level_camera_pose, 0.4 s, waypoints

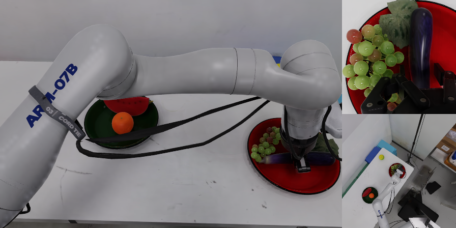R 345 611 365, 35 92 16, -1 18 -98, 50. Camera 647, 1 77 64, 100 -1 0
R586653341535592516499518402050

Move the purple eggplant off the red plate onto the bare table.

R587656342535592516499518402050
